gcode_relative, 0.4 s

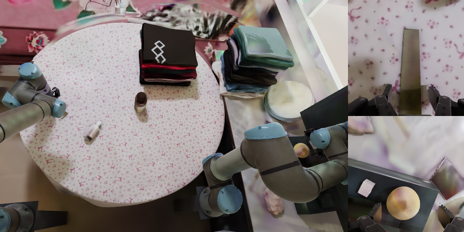R 217 -949 223, 4 -17 -98, 97 26 0, 87. L 561 377 -5, 0 0 -100, 77 -64 0, 61. Camera -8 2 1128, 39 -24 -89, -10 -97 21

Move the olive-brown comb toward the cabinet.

T1 G91 G1 X0.0 Y0.0 Z0.0 A0.0 B0.0 C0.0 S87.6
T2 G91 G1 X-0.2 Y0.0 Z-4.3 A0.0 B0.0 C0.0 S56.8
